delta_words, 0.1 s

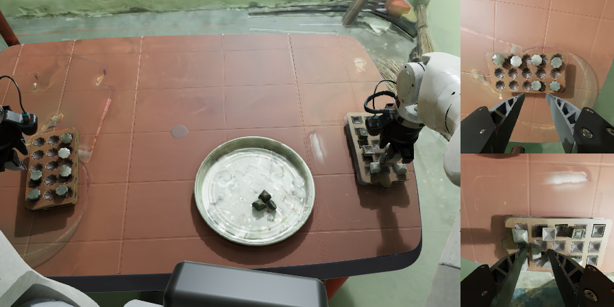R 373 786 478, 0 100 0, -5 0 100, 39. L -459 733 431, 0 100 0, 18 0 -98, 39. Camera 856, 0 85 52, 100 0 0

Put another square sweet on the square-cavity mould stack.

R left 26 up 21 near 12 cw 1 open 1 L right 0 tipaway 0 open 1
